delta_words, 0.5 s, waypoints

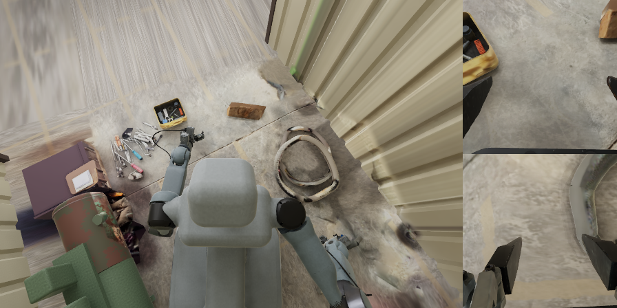R 542 1403 -95, 20 98 4, 51 -7 -86, 60. L -231 1299 587, 12 60 79, 99 2 -17, 101. Camera 1514, 0 95 31, 100 0 0

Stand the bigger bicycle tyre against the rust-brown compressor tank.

R left 67 down 1 away 158 tipaway 7 ccw 7 tipright 5 open 5
